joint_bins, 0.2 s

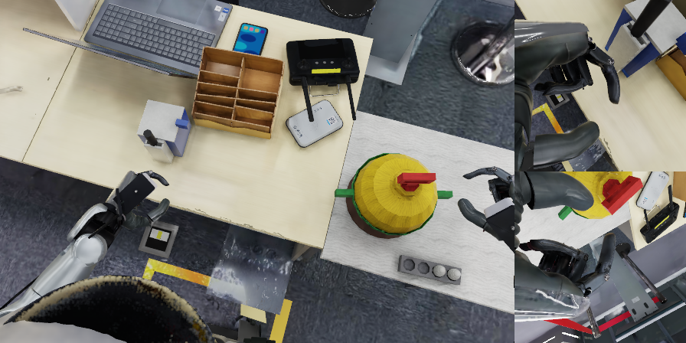R joints -11 -46 -6 -90 2 25 -11, 421 -395 302, 15 72 -67, 94 10 32, 35, tips 68 126 82, 21 161 113, 8 114 53, -11 115 52, -33 111 53. L joints 10 9 -17 -100 -23 4 16, 314 171 110, 29 -82 -50, -94 -33 0, 29, tips 47 -111 95, 15 -142 115, -6 -101 57, -21 -103 55, -45 -99 55. Camera 157 -85 1002, 28 7 -96, 26 -97 0

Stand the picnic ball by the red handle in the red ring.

done
